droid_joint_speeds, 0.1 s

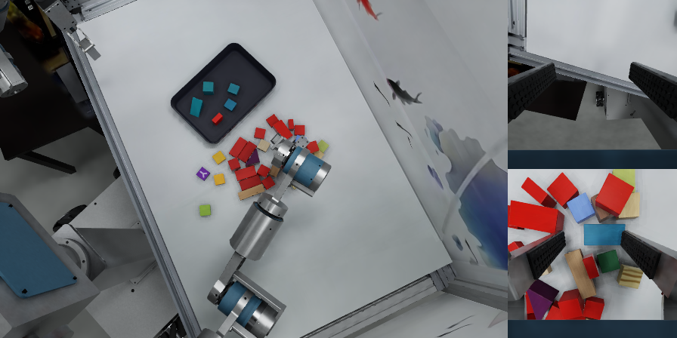R joints 149 -94 -102 -48 6 92 11, 617 -194 23, 26 1 -97, 2 -100 -1, 74. L joints -123 -80 110 -116 -33 141 -36, 412 390 159, -1 -1 -100, -5 -100 1, 92. Camera 379 -265 1096, 11 12 -99, 70 -71 0

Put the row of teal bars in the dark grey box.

[0.00, 0.00, 0.00, 0.05, 0.00, -0.04, 0.00, 0.03, 0.00, 0.00, 0.00, 0.00, 0.00, 0.00, 0.00, 0.01]
